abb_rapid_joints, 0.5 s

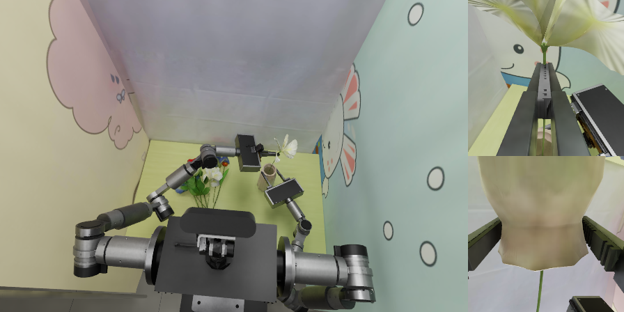R joints 87 -112 -64 -86 71 52 78, 463 -174 188, 86 49 -17, -49 87 0, 62. L joints -122 -109 138 -81 -44 48 25, 468 -183 350, 19 -94 -29, -98 -21 5, 0. Camera -89 -34 1335, 48 3 -88, 8 -100 1
T_ROB_R: MoveAbsJ [87.3,-111.9,-64.2,-86.3,70.9,51.5,78.1], vmax, fine, tool0;
T_ROB_R: g_MoveTo 61.7;
T_ROB_L: MoveAbsJ [-121.7,-108.6,138.2,-81.3,-43.7,47.9,25.5], vmax, fine, tool0;
T_ROB_L: g_MoveTo 0.0;

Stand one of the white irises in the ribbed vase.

T_ROB_R: g_MoveTo 20.6;
T_ROB_L: MoveAbsJ [-119.4,-108.8,139.1,-71.9,-45.5,44.5,31.8], vmax, fine, tool0;
